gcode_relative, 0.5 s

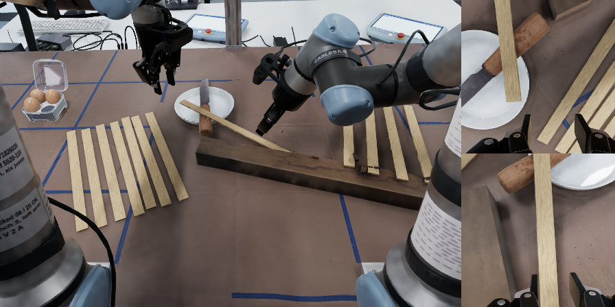R 464 -73 72, 21 38 -90, 87 -50 0, 36. L 539 181 150, 0 0 -100, -82 57 0, 45. Camera -149 -14 601, 70 3 -71, 2 -100 -3

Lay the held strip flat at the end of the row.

T1 G91 G1 X-0.3 Y-0.9 Z0.8 A-0.1 B0.1 C0.0 S35.9
T2 G91 G1 X7.4 Y-27.7 Z0.4 A0.0 B0.0 C2.2 S45.9
